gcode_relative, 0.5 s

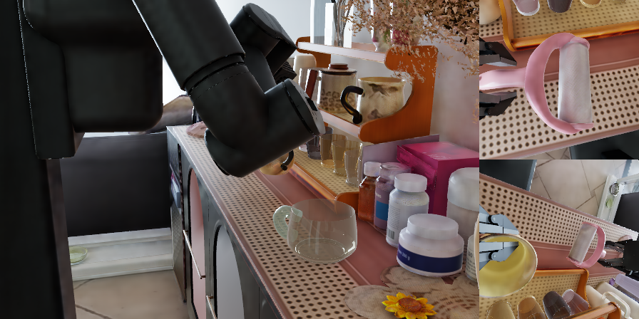R 244 110 118, 6 62 -78, 96 17 22, 11. L 253 409 68, 24 -17 -96, -96 14 -26, 39. Camera 1 -900 363, 19 94 -27, 98 -20 -1

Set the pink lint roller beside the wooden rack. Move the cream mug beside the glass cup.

T1 G91 G1 X6.2 Y-45.3 Z-0.7 A0.0 B0.0 C-9.2 S0.0
T2 G91 G1 X1.9 Y-64.2 Z-0.7 A0.2 B-0.1 C1.6 S0.0
